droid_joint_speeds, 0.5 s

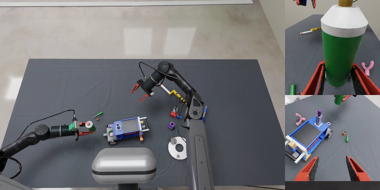R joints 39 173 -139 43 -85 75, 537 -28 250, -33 63 -71, 72 65 25, 59. L joints -15 112 -68 -72 33 104, 376 221 193, 16 -95 -27, -99 -16 -1, 36. Camera 65 -30 1208, 45 -3 -89, -3 -100 2

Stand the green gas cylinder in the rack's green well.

[0.00, 0.00, 0.00, 0.00, 0.00, 0.00, 0.40, 0.37, 0.37, -0.34, -0.14, -0.13, 0.47, 1.00]
